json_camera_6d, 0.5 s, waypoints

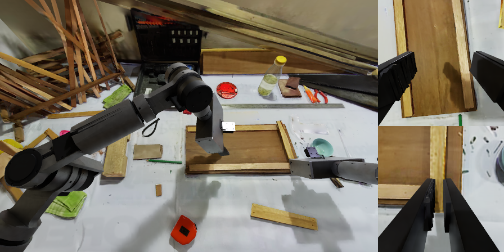R 370 128 575, -2 13 99, 100 -5 3, 10. L 112 49 538, 45 48 76, -9 87 -49, 72. Camera 611, 0 -50 -87
{"right": {"position": [0.370, 0.128, 0.575], "rotation": [-0.052, -0.990, 0.131, 0.998, -0.049, 0.025], "gripper": 0.010}, "left": {"position": [0.112, 0.049, 0.538], "rotation": [0.890, -0.155, -0.429, -0.088, 0.865, -0.494], "gripper": 0.072}}

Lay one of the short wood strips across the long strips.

{"right": {"position": [0.371, 0.135, 0.582], "rotation": [-0.055, -0.989, 0.138, 0.998, -0.053, 0.024], "gripper": 0.030}, "left": {"position": [0.112, 0.049, 0.538], "rotation": [0.890, -0.154, -0.429, -0.088, 0.865, -0.493], "gripper": 0.072}}
